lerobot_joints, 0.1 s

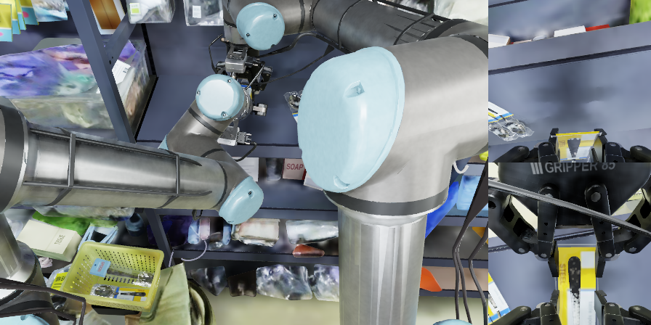R joints 107 -65 77 -106 -94 29, 614 -6 409, 8 -4 -100, 21 98 -2, 42. L joints 36 -78 121 -171 -58 -30, 572 2 403, 74 -11 -67, 19 98 6, 43. Camera -112 -6 958, 67 0 -75, 0 -100 0
{"right_j1.pos": 107.3, "right_j2.pos": -64.6, "right_j3.pos": 77.3, "right_j4.pos": -106.0, "right_j5.pos": -93.6, "right_j6.pos": 29.4, "right_grip.pos": 48, "left_j1.pos": 36.3, "left_j2.pos": -78.2, "left_j3.pos": 120.7, "left_j4.pos": -170.5, "left_j5.pos": -58.0, "left_j6.pos": -29.7, "left_grip.pos": 49}

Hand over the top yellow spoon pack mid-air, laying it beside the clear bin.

{"right_j1.pos": 107.3, "right_j2.pos": -64.6, "right_j3.pos": 77.3, "right_j4.pos": -105.9, "right_j5.pos": -93.6, "right_j6.pos": 29.4, "right_grip.pos": 11, "left_j1.pos": 36.3, "left_j2.pos": -78.2, "left_j3.pos": 120.7, "left_j4.pos": -170.5, "left_j5.pos": -58.0, "left_j6.pos": -29.7, "left_grip.pos": 5}
